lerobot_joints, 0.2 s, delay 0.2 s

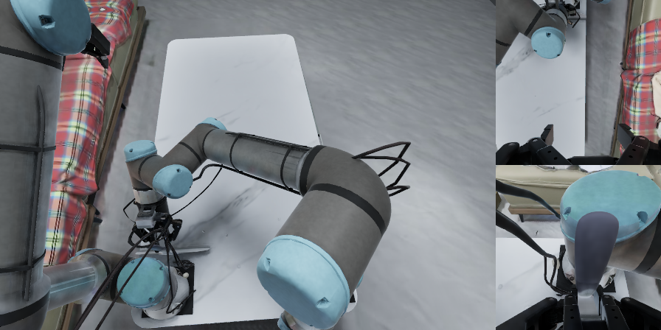R joints 139 -80 106 -94 -67 44, 102 229 146, -52 1 -85, 0 100 1, 26. L joints 75 -109 74 -71 -86 -14, 378 306 568, 29 0 -96, 0 100 0, 88. Camera -138 -11 961, 52 -3 -85, -7 -100 -1
{"right_j1.pos": 138.8, "right_j2.pos": -79.6, "right_j3.pos": 105.8, "right_j4.pos": -94.2, "right_j5.pos": -66.8, "right_j6.pos": 44.3, "right_grip.pos": 29, "left_j1.pos": 75.3, "left_j2.pos": -109.1, "left_j3.pos": 73.5, "left_j4.pos": -70.9, "left_j5.pos": -85.7, "left_j6.pos": -14.2, "left_grip.pos": 100}

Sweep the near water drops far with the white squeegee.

{"right_j1.pos": 138.9, "right_j2.pos": -79.5, "right_j3.pos": 105.9, "right_j4.pos": -94.1, "right_j5.pos": -66.5, "right_j6.pos": 44.4, "right_grip.pos": 1, "left_j1.pos": 75.3, "left_j2.pos": -109.1, "left_j3.pos": 73.5, "left_j4.pos": -70.9, "left_j5.pos": -85.7, "left_j6.pos": -14.2, "left_grip.pos": 100}
